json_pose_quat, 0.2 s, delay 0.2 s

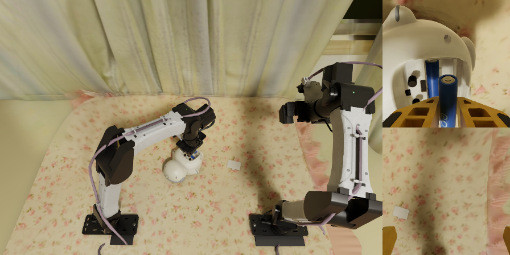R 279 -349 297, 47 2 -88, 3 -100 -1, 94. L 268 6 95, 10 -5 -99, 73 -67 11, 13. Camera -169 -1 877, 57 1 -82, 1 -100 -1
{"right": {"position": [0.279, -0.349, 0.297], "rotation": [0.007, -0.970, -0.016, -0.242], "gripper": 0.094}, "left": {"position": [0.268, 0.006, 0.095], "rotation": [0.045, 0.914, 0.402, 0.033], "gripper": 0.013}}

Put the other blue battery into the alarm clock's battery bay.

{"right": {"position": [0.279, -0.349, 0.298]}, "left": {"position": [0.272, 0.006, 0.080], "rotation": [0.047, 0.917, 0.396, 0.028], "gripper": 0.000}}
